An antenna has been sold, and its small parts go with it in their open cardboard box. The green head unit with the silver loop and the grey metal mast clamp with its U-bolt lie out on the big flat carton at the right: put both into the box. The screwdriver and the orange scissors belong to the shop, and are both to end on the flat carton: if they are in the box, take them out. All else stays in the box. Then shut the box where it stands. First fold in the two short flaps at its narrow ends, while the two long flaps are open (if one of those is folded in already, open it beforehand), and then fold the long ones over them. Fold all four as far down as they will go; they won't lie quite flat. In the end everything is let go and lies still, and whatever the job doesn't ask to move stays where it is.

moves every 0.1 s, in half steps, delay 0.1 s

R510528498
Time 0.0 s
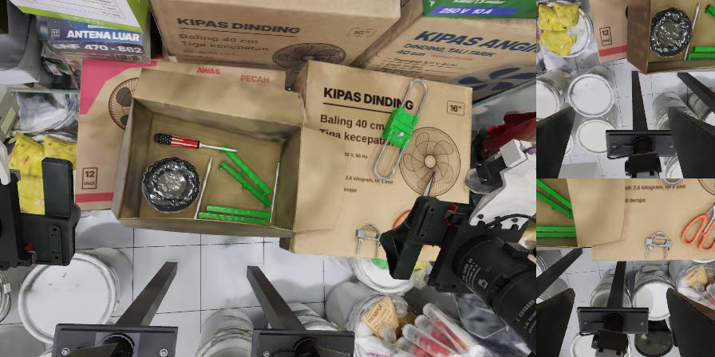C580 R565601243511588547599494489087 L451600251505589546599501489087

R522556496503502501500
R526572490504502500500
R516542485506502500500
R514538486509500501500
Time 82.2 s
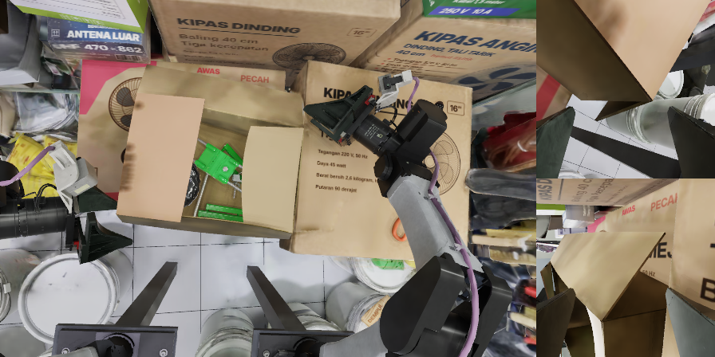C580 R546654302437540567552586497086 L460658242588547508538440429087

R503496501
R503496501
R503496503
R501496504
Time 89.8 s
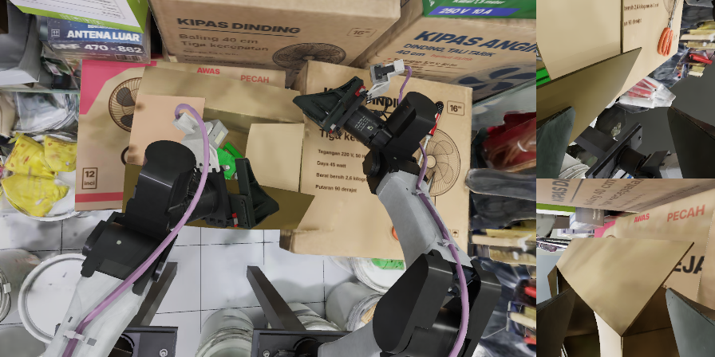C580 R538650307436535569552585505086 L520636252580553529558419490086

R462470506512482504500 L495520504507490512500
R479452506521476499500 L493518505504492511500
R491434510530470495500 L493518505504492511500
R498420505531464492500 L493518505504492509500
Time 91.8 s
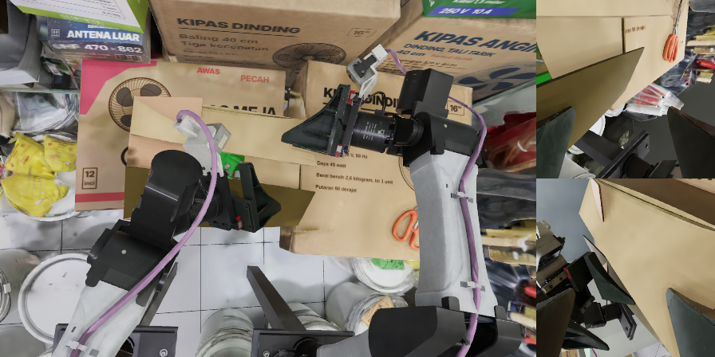C580 R527631282417546530551585511087 L520637252578554532560421488086

R483514477495494504500 L494516502498496507500
R483512479495494504500 L494516502498496507500
R483512479495494504500 L494516502500496506500
R483514479493492505500 L493514503500496506500
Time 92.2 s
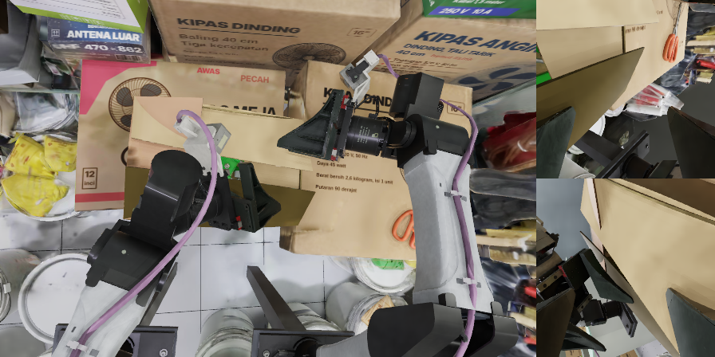C580 R526633280416546528551586509087 L520637252578554532560421488086

R483518479491492505500 L493516503498496507500
R485518482493494505500 L494516502500496506500
R489516487495496504500 L494514502500496506500
R489516489495496504500 L494516502498496507500
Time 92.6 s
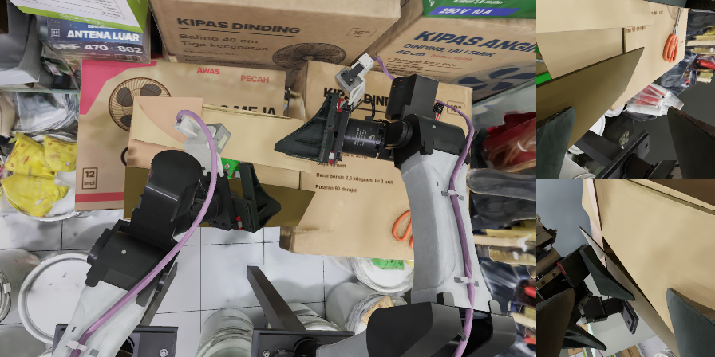C580 R525633278415547526550586508087 L520637252578554532560421488086

R489514489495496504500 L493516503500496506500
R492514490495496504500 L493514503500496506500
R492514490495496504500 L494516502500496506500
R490514491495496504500 L494516502500496506500
R490514491495496504500 L494516502498496507500
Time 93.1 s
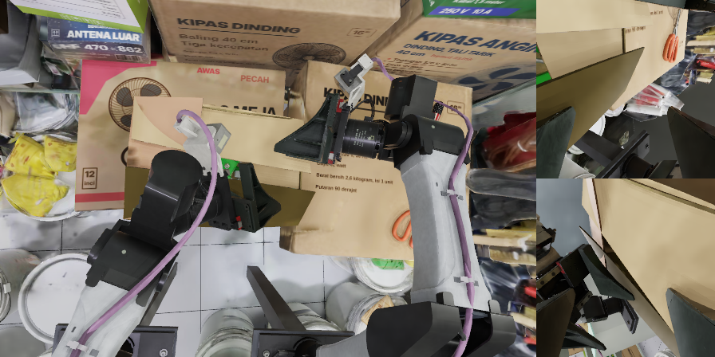C580 R525633278415547526550586509087 L520637252578554532560421488086

R490514491495496504500 L493516503498496507500
R490514491495496504500 L493516503500496506500
R490514491495496504500 L494514502500496506500
R490514491495496504500 L494514502500496506500
R492514490495498504500 L494516502498496507500
R493514492495498504500 L493516503498496507500
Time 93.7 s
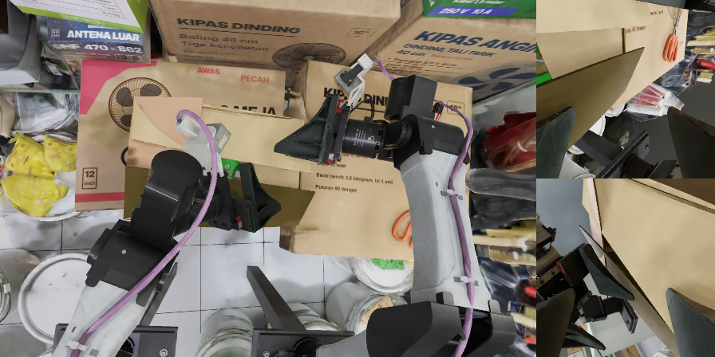C580 R525633278415546526550586510086 L520637252578554532560421488086

R493514492493498503500 L493514503500496506500
R493514492493498503500 L494514502500496506500
R493514494494498502500 L494514502500496506500
R497476497495504504500 L491472493500496506500
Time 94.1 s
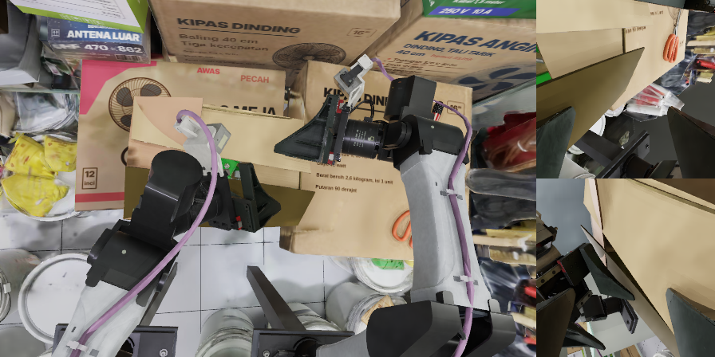C580 R525633278415545526549587510086 L520637252577555532561421489086

R501440497496508506500 L489430483500496506500
R516408496498516505500 L473388487503496503500
R532378499506522504500 L470342505517500494500
R554360496516530503500 L453330516523502487500
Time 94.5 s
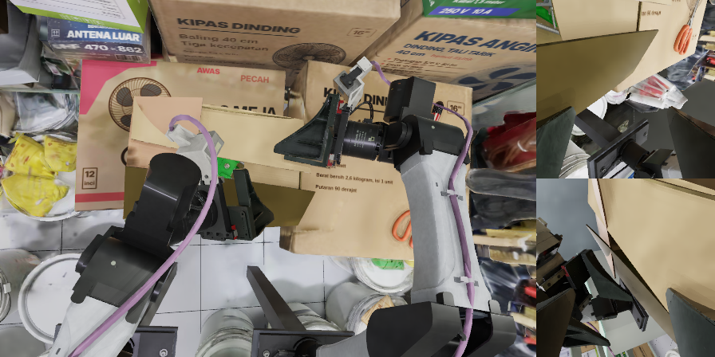C580 R526627277415545528547588502086 L513628248571564530567426498086

R579356494520538501500 L436340518523504487500
R562392494516528503500 L461384510518508487500
R531432491508516503500 L491418505520512486500
R509464495503506503500 L509444495515512488500
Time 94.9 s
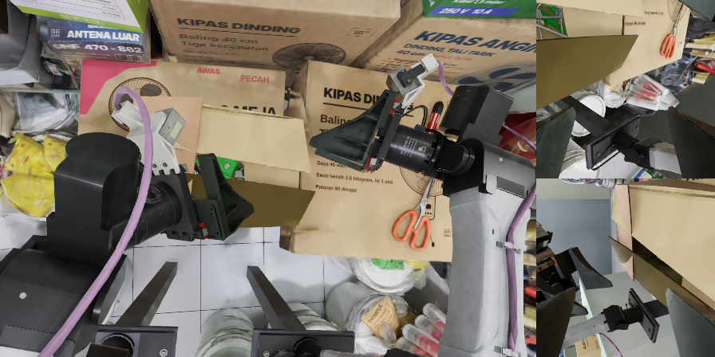C580 R536615277420543542548588501086 L506617251571562534567426496086

R502470495 L509452495510508488500
R503470497505504502500 L509452496510506488500
R503470497507504502500 L508450499510506488500
R502472495505502502500 L508452499510506488500
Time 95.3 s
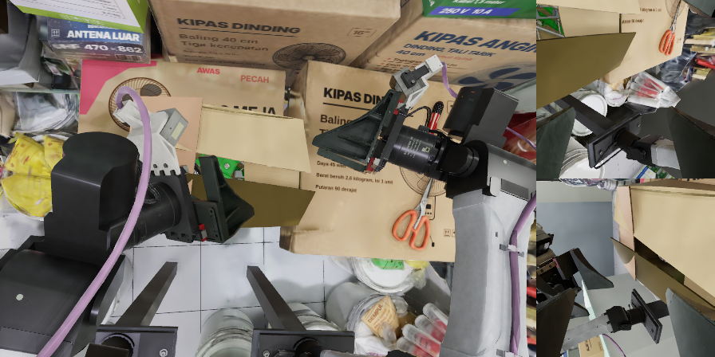C580 R536615278420543542547588500086 L506617250571562532567426495086

R502472493 L508452499510506488500
R502472493 L508452499510506488500
R502472495506502500500 L508452499510504488500
R502472495506502500500 L508452499510504488500
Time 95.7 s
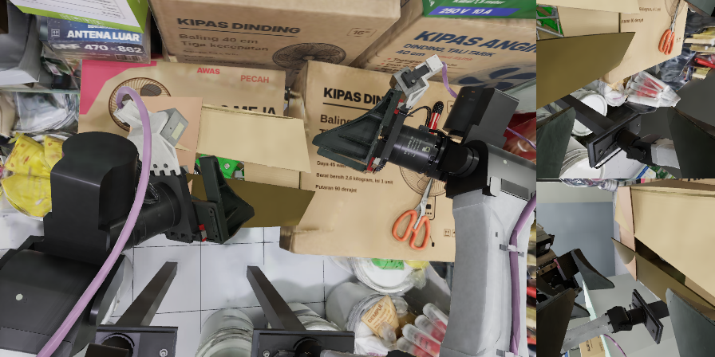C580 R536615278420543542547588500086 L506617250572562532567426494086

R502472495506502500500 L508452499510504488500
R502472495506502500500 L508452499510504488500
R500500500500500500500 L500500500500500500500
hold
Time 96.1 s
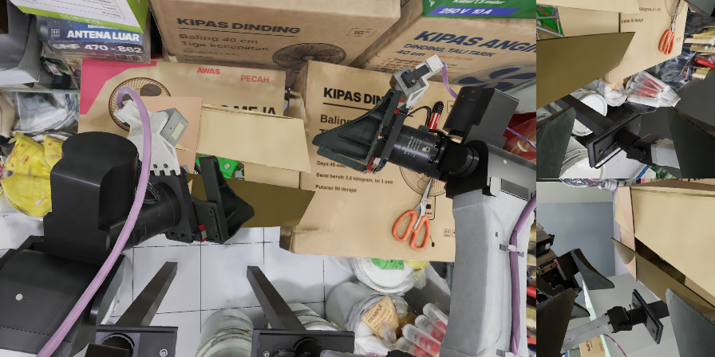C580 R536615278420543542547588500086 L506616250572562532567426494086

hold
hold
hold
hold
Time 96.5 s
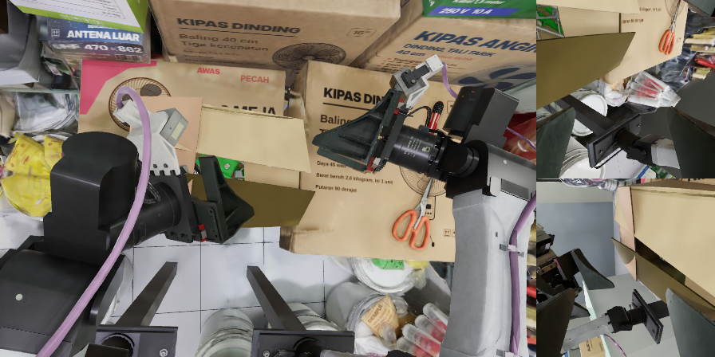C580 R536615278420543542547588500086 L506617250571562532567426494086

hold
hold
hold
hold
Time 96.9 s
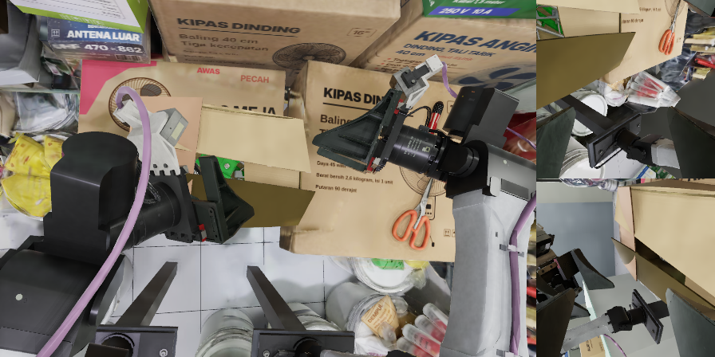C580 R536615278420543542547588500086 L506617250571562532567426494086

done
